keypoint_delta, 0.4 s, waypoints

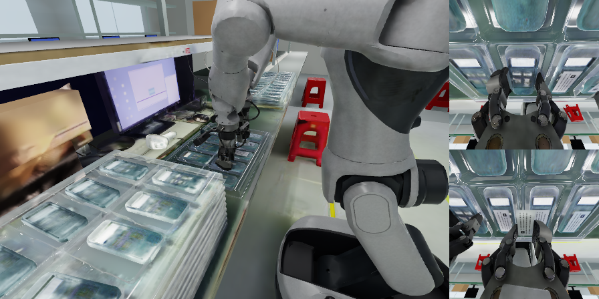R 70 403 794, 0 100 0, 39 0 92, 29. L 12 441 662, 1 100 0, 39 0 92, 52. Camera 457, 0 50 87, 100 0 0

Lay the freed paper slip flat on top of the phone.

R499499500506501514495501488 L499496500506500514494500486
